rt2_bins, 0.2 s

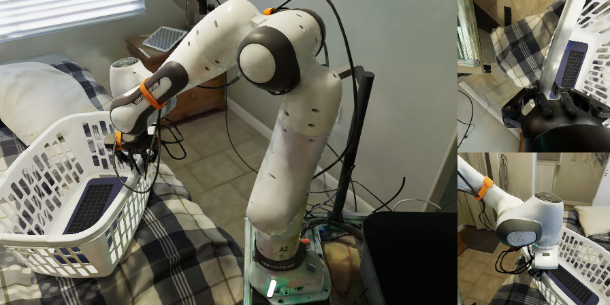R 405 -223 226, 3 -1 -100, 99 10 3, 33. Camera 84 680 980, 5 -80 -60, -100 -6 0

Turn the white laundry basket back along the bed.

0 132 110 128 128 129 146 255
